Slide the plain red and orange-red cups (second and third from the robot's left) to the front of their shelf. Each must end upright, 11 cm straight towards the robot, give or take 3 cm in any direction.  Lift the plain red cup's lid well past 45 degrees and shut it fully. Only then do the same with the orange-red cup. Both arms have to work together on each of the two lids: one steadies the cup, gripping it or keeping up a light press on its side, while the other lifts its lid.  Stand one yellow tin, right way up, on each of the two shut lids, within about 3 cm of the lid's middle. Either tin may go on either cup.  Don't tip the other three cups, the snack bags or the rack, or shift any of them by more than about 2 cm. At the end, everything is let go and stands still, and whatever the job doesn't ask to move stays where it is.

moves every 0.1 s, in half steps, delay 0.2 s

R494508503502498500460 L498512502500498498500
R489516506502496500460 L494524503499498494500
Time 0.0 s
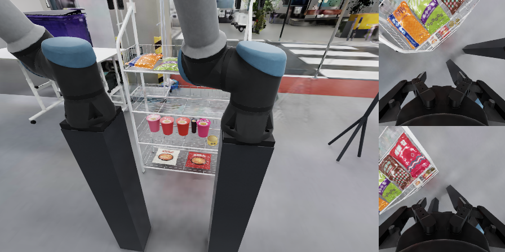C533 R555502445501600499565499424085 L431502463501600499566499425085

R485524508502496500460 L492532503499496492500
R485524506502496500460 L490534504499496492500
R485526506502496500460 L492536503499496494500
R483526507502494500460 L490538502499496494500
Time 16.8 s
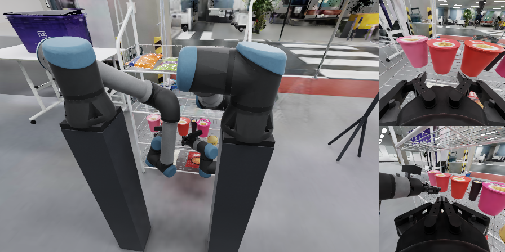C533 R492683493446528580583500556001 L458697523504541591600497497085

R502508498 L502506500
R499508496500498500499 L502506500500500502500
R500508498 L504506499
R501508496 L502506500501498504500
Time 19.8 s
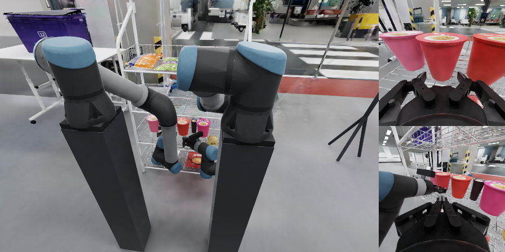C533 R493685493444526579581500558001 L460704536498541591600500502085

L498504514
L498502516
L498500514
L498500514
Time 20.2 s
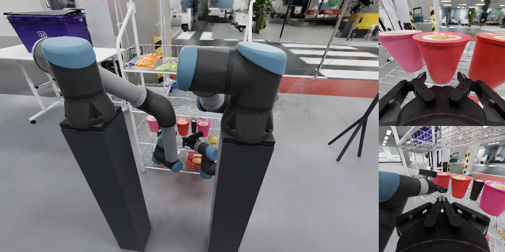C533 R493685493444526579581500558001 L460705538498541591600500502085

L498502510
L498502510
L498502510
L498500510
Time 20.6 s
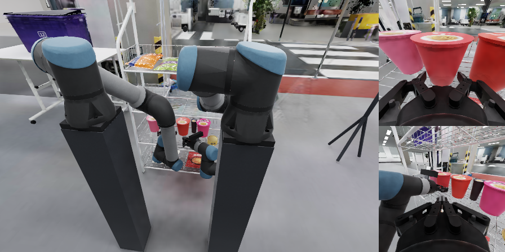C533 R493685493444526579581500558001 L460705540498541591600500502085

L497500509
L499500506
L499500508
L499500508
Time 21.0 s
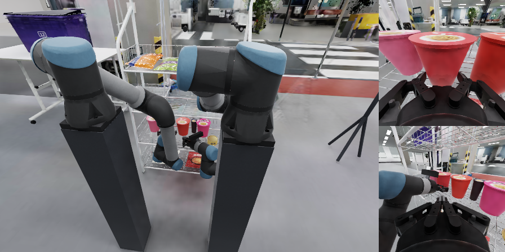C533 R493685493444526579581500558001 L459706542498541591600500502085

L497500509
L499500506
L499500506
L499500506
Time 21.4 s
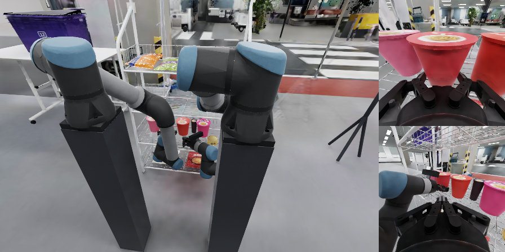C533 R493685493444526579581500558001 L459706543498541591600500502085

L497500509
L497502509
L497502509
L499500504
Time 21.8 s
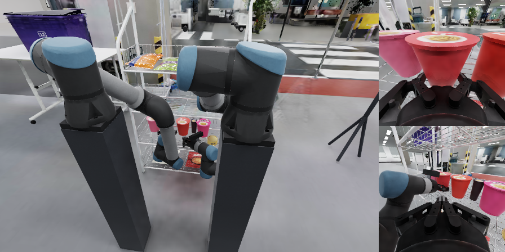C533 R493685493444526579581500558001 L459706544498541591600500502085

hold
hold
L501496504
L501498504
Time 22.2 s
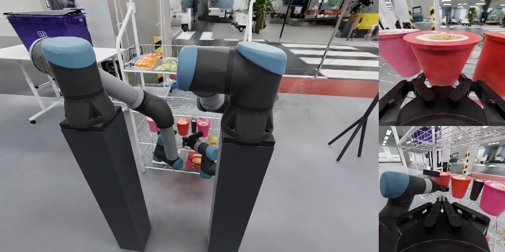C533 R493685493444526579581500558001 L459706544498541591600500502085

L501498504
L500498502
hold
hold
hold
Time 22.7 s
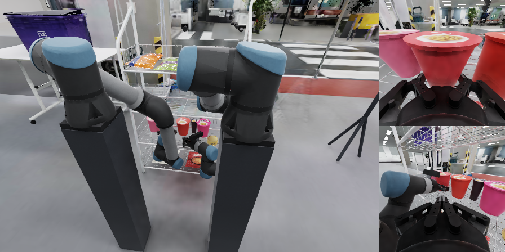C533 R493685493444526579581500558001 L459706544498541591600500502085

hold
L502498502500500500460
L502498502500500500460
L502498502500500500460
L500500500500500500460
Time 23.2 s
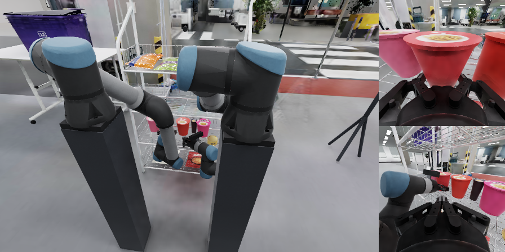C533 R493685493444526579581500558001 L459706544498541591600500502079

L500500500500500500460
L500500500500500500460
hold
hold
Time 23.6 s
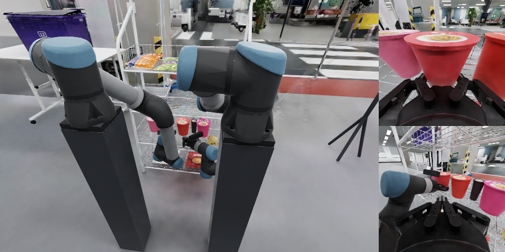C533 R493685493444526579581500558001 L459706544498541591600500502074

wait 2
R492500501 L498500488500504500490
R486500502 L494498477500508500490
R478500503 L493498469500512500490
R482500503 L492496475500510500490
R478498503 L494498475500514500490
R479498505 L492496473500520500490
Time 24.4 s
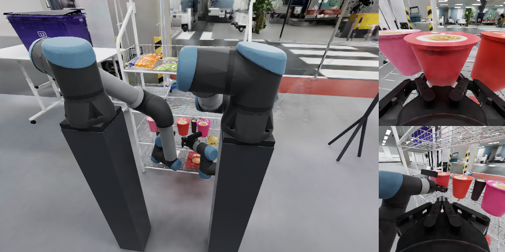C533 R490686493444526579582500558001 L458706540502541591600500497074

R475498506 L493498469500526500490
R481496507 L492498477500518500490
R479496505 L494498477500520500490
R475496508 L492500473500524500490
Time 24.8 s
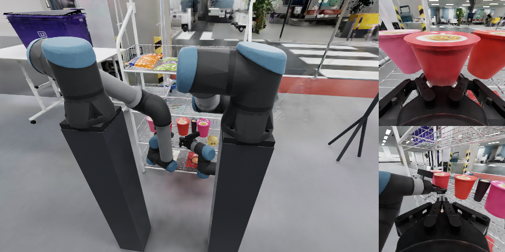C533 R487686494444526579582500558001 L457706536514541590599500485074

R473496510502498502499 L491500471500528500490
R472496512502496502499 L492500473502530500490
R470496513 L491502469500532500490
R473496508 L492502475500526500490
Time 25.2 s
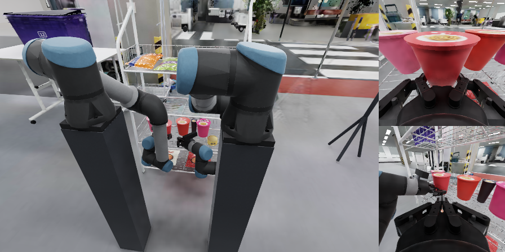C533 R483686494444526579581500558001 L457705531527541587596500470074

R473496510500496500499 L492504475500526500490
R474494512 L493500481500526500490
R472494514502494500499 L492502477500528500490
R476492514502494500499 L495502479500524500490
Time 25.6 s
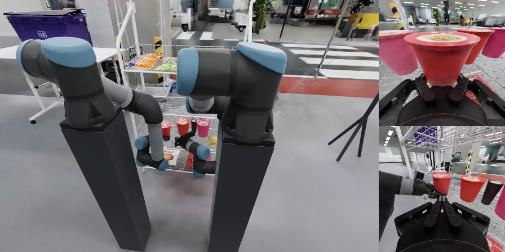C533 R479686495443526577580501559001 L456705527542541581589500454074

R478494516502494500499 L495502483502522500490
R478494514 L493502481500522500490
R480494513502496500499 L495504483500520500490
R481494511 L495504483498518500490
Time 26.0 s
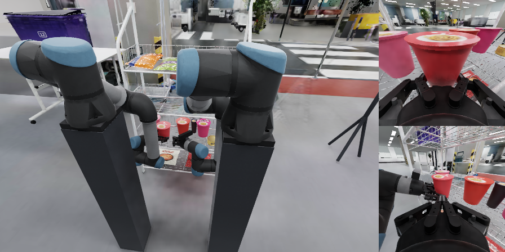C533 R475687496440526576579500562001 L455705524554540574581500441074

R481492511 L496502486500516500490
R484492513502496500499 L494504487500514502490
R484492513 L496502490500512502490
R486492512 L496502488500512500490
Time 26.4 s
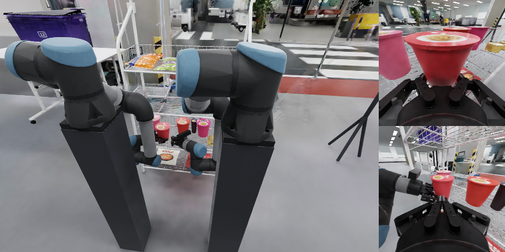C533 R473687497439527575578500563001 L454705522562540567573500432074

R486492512502498502499 L496500490500512500490
R490492512 L497500494500510500490
R489492510 L499504492498508500490
R491494505500496500499 L499502494500506500490
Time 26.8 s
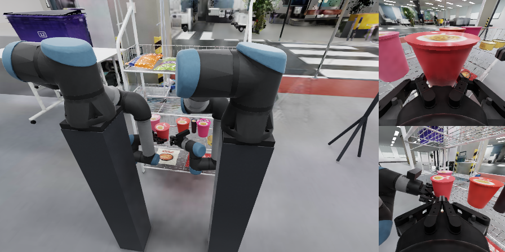C533 R471687498438526574577500564001 L454705520567540562568500427074

R489494506 L497500494500506500490
R491494507 L497500494500506500490
R491494509 L497502494500506500490
R491494509 L499500494500506500490
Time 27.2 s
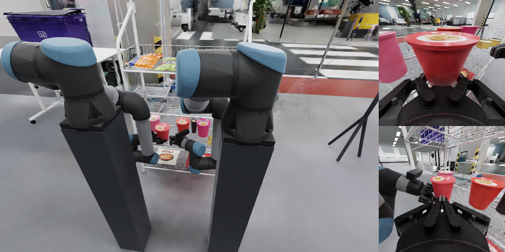C533 R470687498437527573576501565001 L454705519570541559565500424074

R491494507 L497500494500506500490
R491494505 L497502492500506500490
R491494507502498500499 L497502496500506500490
R489494508 L499502494500506500490
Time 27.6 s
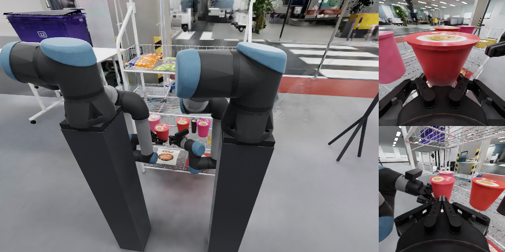C533 R469687499437527573576501565001 L454705518572541556562500421074

R489494508 L497502494500506500490
R489494508 L497500494500506500490
R491494507502496500499 L497500496500506500490
R493494507
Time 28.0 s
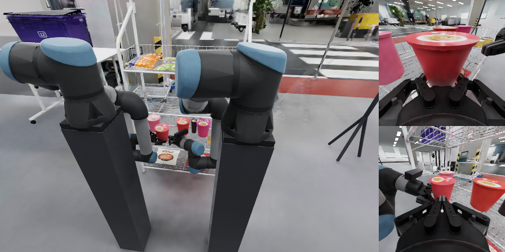C533 R468687499437527573576500565001 L454705517574541554559500419074

R495492505
R497492507
R497492507
R497494505
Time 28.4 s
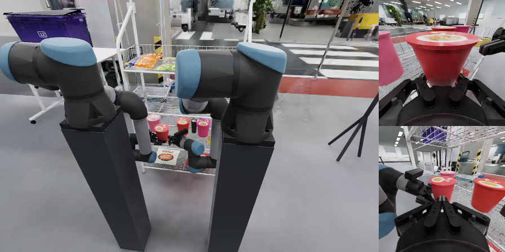C533 R467687499436527572575500567001 L453705517575541552557500418074

R498496502
hold
hold
hold
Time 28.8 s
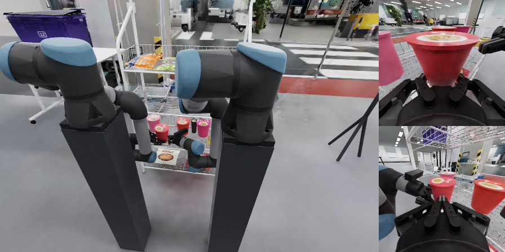C533 R467686500436526572574500567001 L453705517575541552557500418074

R495498509
R490498516
R485498523
R485498521
R488492516
R492488511
R493484507
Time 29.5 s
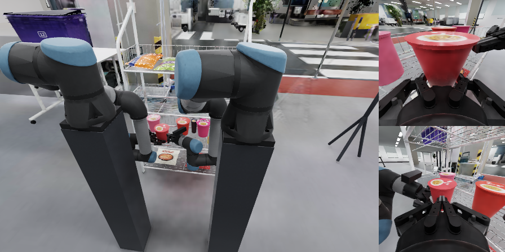C533 R464685504436526572574500567001 L453705517575541552557500418074

R493486507
R495486505
R495486505
R496480503496500499499
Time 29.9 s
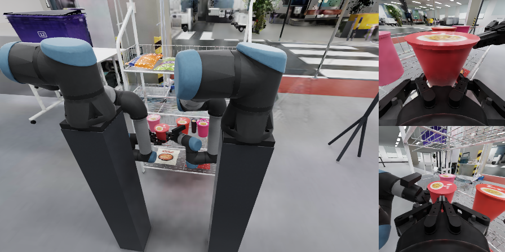C533 R463683505436526572574500567001 L453705517575541552557500418074

R496476503493500495499
R496470503493500493499
R496470503493500493499
R495470505498500498499
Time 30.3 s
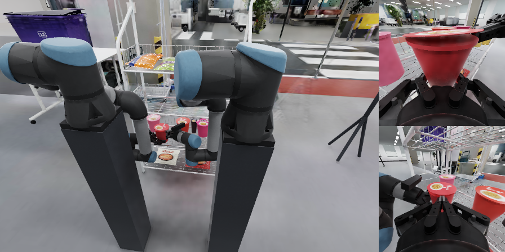C533 R463680505436529571575500567001 L453705517575540552557500418074

R495472507505500503499
R490476514520500511499
R488478516528498514499
R493486519533496505499
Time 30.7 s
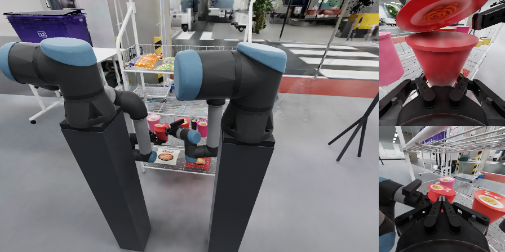C533 R462674507437529572575500566001 L453705517575540552557500418074

R501494518531496493499
R504500514522496488499
R506500511522496486499
R506500511524496486499
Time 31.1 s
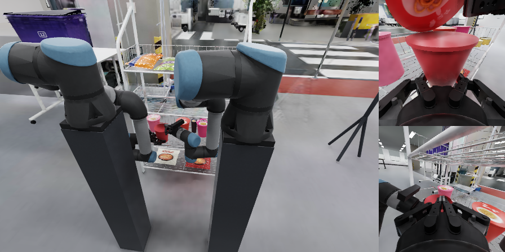C533 R461671511434514574573488567001 L453705517575540552557500418074

R506500511524498486499
R505502507524498484499
R505500507525498478499
R505500507530498473499
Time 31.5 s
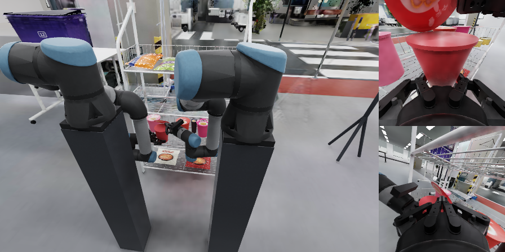C533 R461670514434508574570472566001 L453705517575540552557500418074

R505500507530498471499
R505500505530498473499
R505498507530498471499
R505496507530500471499
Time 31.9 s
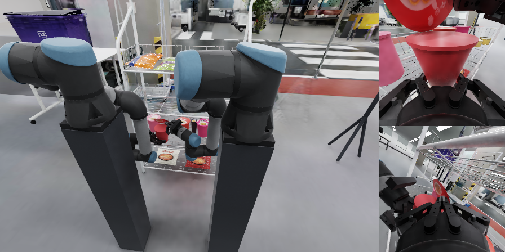C533 R462668516433505574563450559001 L453705517575541552557500418074

R505494507530500471499
R506488511530500471499
R504486512530498471499
R505492507519500481499
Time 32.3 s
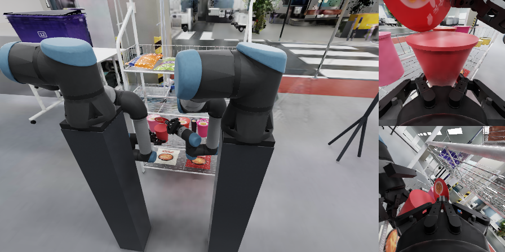C533 R462667518434503575551429548001 L453705517575541552557500418074

R505496503509500493499
R504500501
hold
hold
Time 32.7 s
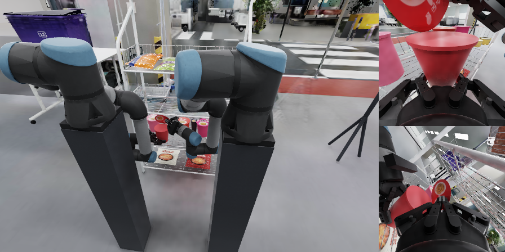C533 R462665519433501575543419540001 L453705517575541552557500418074

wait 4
R511506494505500493499
R521512489510500486499
R528514486515500481499
R520512487512500486499
R520504497512500486499
R521498505512500484499
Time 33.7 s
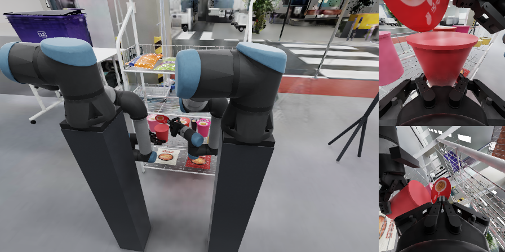C533 R466666518434501575537414534001 L453705517575541552557500418074

R526492512515498481499
R520490511514498486499
R517488518516498483499
R516486522517500481499
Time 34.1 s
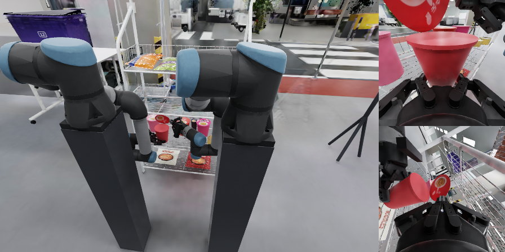C533 R470666518434502575528408527001 L453705517575541552557500418074

R518484528519500477499
R511488519512500486499
R499492522510500488499
R488494526512500488499
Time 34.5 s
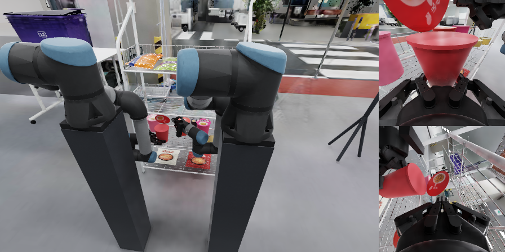C533 R473664522434502575517403518001 L453705517575541552557500418074

R483496531516498483499
R483498521512498486499
R478502518508498489499
R474504514507500491499
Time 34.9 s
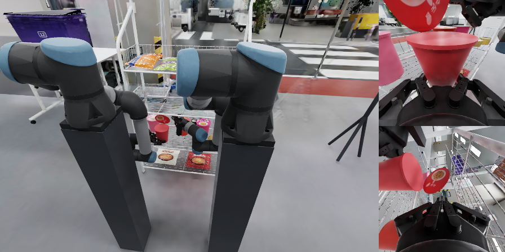C533 R472663527434501575509401509001 L453705517575541552557500418074

R471506519507500491499
R474506512505500493499
R481510495
R484514476499498496499
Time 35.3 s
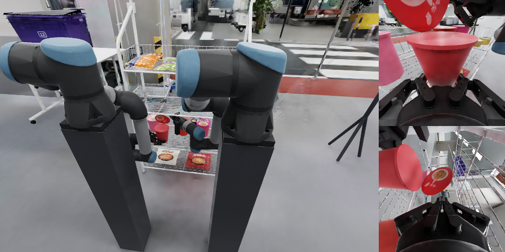C533 R469663530434501575503400504001 L453705517575541552557500418074

R489520465
R489520465495498497499
R493520469495498497499
R493522469493498495499
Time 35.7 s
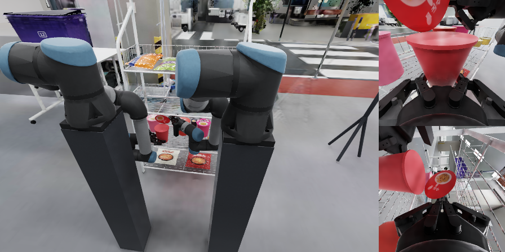C533 R467665527434503575501400504001 L453705517575541552557500418074

R492522473493500495499
R490522475493500495499
R491514483
R490512487497498496499
